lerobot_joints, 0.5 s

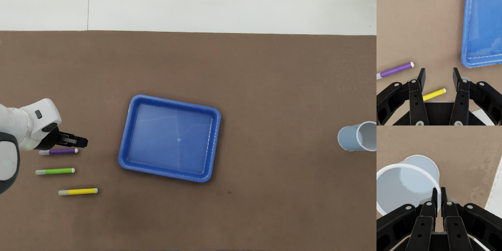R joints 11 2 -32 -118 2 121 -25, 524 -593 143, 1 1 -100, 7 -100 -1, 7. L joints 12 -5 -19 -125 -17 118 17, 505 328 140, -5 -23 -97, -20 -95 23, 50. Camera 444 12 865, 15 -2 -99, 0 -100 2
{"right_j1.pos": 11.3, "right_j2.pos": 2.0, "right_j3.pos": -32.3, "right_j4.pos": -118.2, "right_j5.pos": 2.0, "right_j6.pos": 120.9, "right_j7.pos": -25.1, "right_grip.pos": 8, "left_j1.pos": 12.0, "left_j2.pos": -5.4, "left_j3.pos": -18.7, "left_j4.pos": -125.2, "left_j5.pos": -17.2, "left_j6.pos": 117.9, "left_j7.pos": 16.9, "left_grip.pos": 57}

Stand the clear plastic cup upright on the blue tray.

{"right_j1.pos": 18.9, "right_j2.pos": -5.9, "right_j3.pos": -20.6, "right_j4.pos": -124.8, "right_j5.pos": -3.1, "right_j6.pos": 119.7, "right_j7.pos": -2.3, "right_grip.pos": 0, "left_j1.pos": 12.0, "left_j2.pos": -5.4, "left_j3.pos": -18.7, "left_j4.pos": -125.2, "left_j5.pos": -17.2, "left_j6.pos": 117.9, "left_j7.pos": 16.9, "left_grip.pos": 57}
